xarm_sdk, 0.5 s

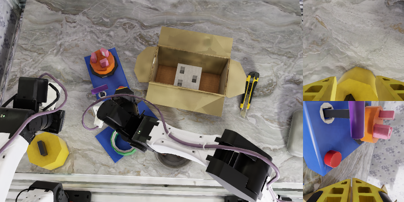R 326 116 115, 82 24 -52, 50 14 85, 0. L 230 322 152, 34 16 -93, -11 -97 -21, 42. Camera -3 -5 935, 35 3 -94, 4 -100 -2
right.set_servo_cartesian([325.9, 115.7, 115.3, 121.6, -0.3, 106.4])
right.set_gripper_position(0)
left.set_servo_cartesian([229.8, 321.7, 152.2, -167.3, -18.0, -10.2])
left.set_gripper_position(385)

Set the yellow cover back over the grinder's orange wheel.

left.set_servo_cartesian([180.4, 346.2, 136.1, -174.3, -22.1, 14.4])
left.set_gripper_position(382)
